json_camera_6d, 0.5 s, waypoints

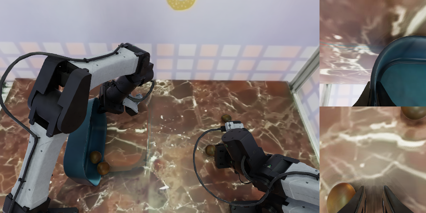R 198 133 729, -16 -11 98, 99 -5 16, 20. L -196 12 745, -63 50 59, 16 83 -54, 5. Camera 697, 3 -55 -84
{"right": {"position": [0.198, 0.133, 0.729], "rotation": [-0.033, -0.993, -0.114, 0.986, -0.051, 0.159], "gripper": 0.020}, "left": {"position": [-0.196, 0.012, 0.745], "rotation": [0.757, 0.251, 0.603, 0.157, 0.827, -0.541], "gripper": 0.005}}

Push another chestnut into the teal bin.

{"right": {"position": [0.162, 0.128, 0.733], "rotation": [0.018, -0.955, -0.297, 0.995, -0.013, 0.102], "gripper": 0.020}, "left": {"position": [-0.197, 0.012, 0.743], "rotation": [0.760, 0.232, 0.607, 0.170, 0.831, -0.530], "gripper": 0.000}}
